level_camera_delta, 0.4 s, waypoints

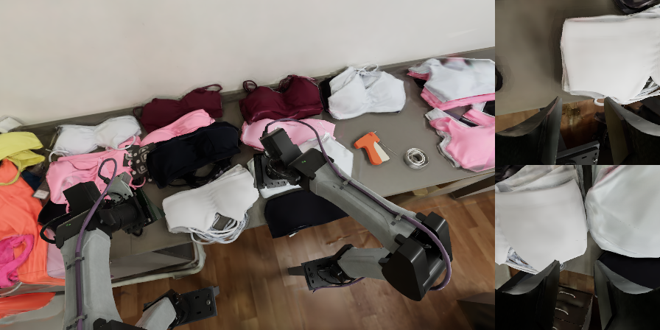R 44 674 257, -39 87 32, 92 32 24, 38. L -280 684 155, 22 84 49, 87 -39 28, 46. Camera 802, 0 90 43, 100 0 0

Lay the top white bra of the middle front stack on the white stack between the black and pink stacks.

R491551492504498503497 L504554510505503503501
